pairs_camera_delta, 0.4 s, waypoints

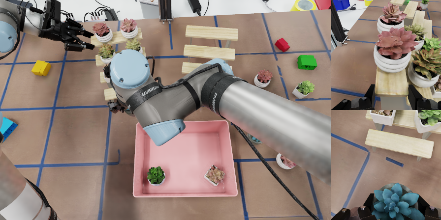R -113 -14 713, -14 21 97, 91 -37 21, 62. L -282 -263 816, 78 12 61, 19 89 -41, 51. Camera 802, -4 -41 -91

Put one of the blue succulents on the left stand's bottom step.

R: position x=-81 y=-59 z=+77 rotation rx=+1.3 ry=+5.2 rz=+12.7 grip=-40 | L: position x=+0 y=-1 z=+0 rotation rx=+0.2 ry=-0.1 rz=-0.3 grip=-40
